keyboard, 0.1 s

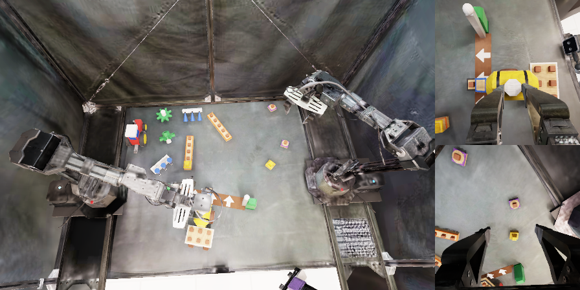R 301 837 505, -1 100 0, 81 1 -59, 64. L -60 874 156, 51 85 -10, -16 -2 -99, 24. Camera 1033, 0 91 42, 100 0 0

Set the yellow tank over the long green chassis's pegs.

L> x24
